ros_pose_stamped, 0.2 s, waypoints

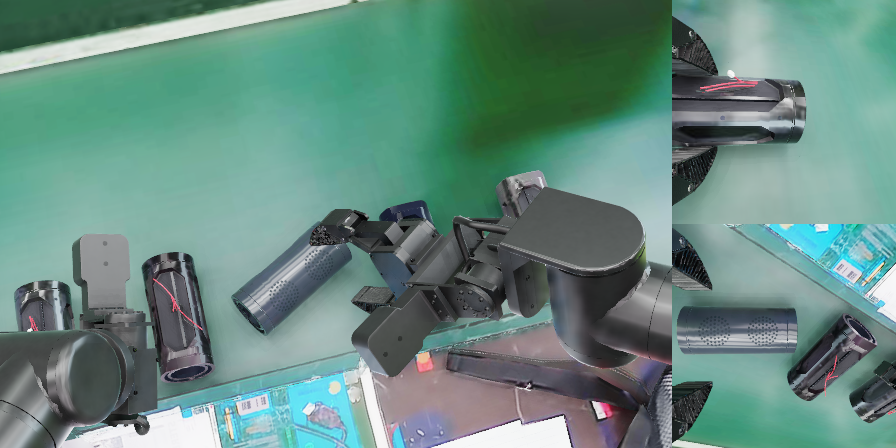R 491 -86 104, 45 48 -75, 68 36 64, 81. L 494 257 41, 39 47 -80, -3 -86 -52, 61. Camera 156 15 976, 40 -12 -91, -28 -96 0
right_pose: {position: {x: 0.4908, y: -0.0855, z: 0.1036}, orientation: {x: 0.453, y: 0.820, z: 0.340, w: 0.088}}
right_gripper: {position: 0.0809}
left_pose: {position: {x: 0.4935, y: 0.2567, z: 0.0414}, orientation: {x: -0.945, y: 0.067, z: -0.186, w: 0.260}}
left_gripper: {position: 0.0606}

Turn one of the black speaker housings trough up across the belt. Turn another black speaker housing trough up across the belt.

right_pose: {position: {x: 0.4908, y: -0.0856, z: 0.1034}, orientation: {x: 0.454, y: 0.819, z: 0.340, w: 0.088}}
right_gripper: {position: 0.0808}
left_pose: {position: {x: 0.4936, y: 0.2565, z: 0.0414}, orientation: {x: -0.945, y: 0.066, z: -0.186, w: 0.260}}
left_gripper: {position: 0.0431}
